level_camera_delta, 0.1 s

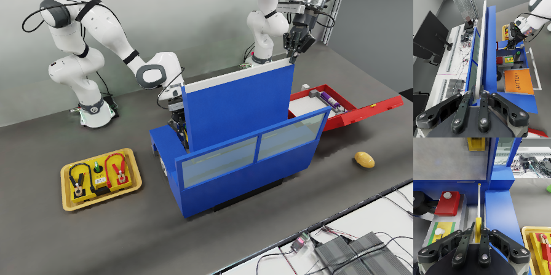R -86 855 843, 22 83 -52, -91 -2 -42, 16. L 293 527 899, -29 83 -48, -48 31 82, 15. Camera 1077, 0 71 70, 100 0 0

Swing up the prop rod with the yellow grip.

R497465510483500490484 L501501503501501500485
